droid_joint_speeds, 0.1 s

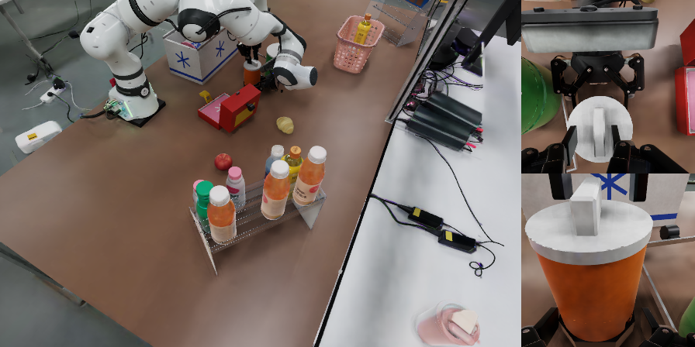R joints 13 57 22 -87 20 96 -146, 339 -125 22, -83 16 -54, 18 98 0, 87. L joints -48 37 -24 -93 34 130 -76, 322 -118 145, 23 -3 -97, -19 -98 -1, 40. Camera 867 -1152 877, -24 54 -81, 88 47 5

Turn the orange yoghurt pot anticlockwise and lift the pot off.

[-0.01, -0.02, 0.02, -0.10, 0.00, 0.08, -0.01, 0.00, -0.01, 0.00, 0.01, 0.01, -0.01, 0.00, 0.01, 0.54]
